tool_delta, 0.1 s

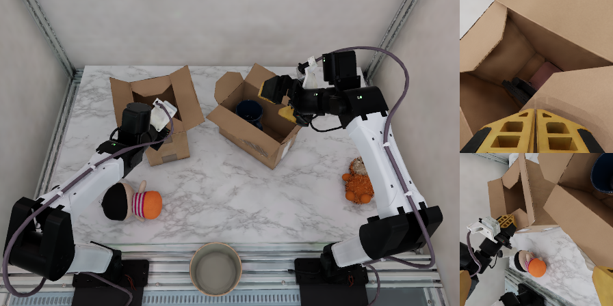R 122 637 498, -73 57 38, 63 77 5, 91. L -190 795 548, 14 58 80, 81 40 -43, 0. Camera 973, 2 87 49, 100 -3 0

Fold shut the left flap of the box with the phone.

R500500500500500500499 L490506512499500502500
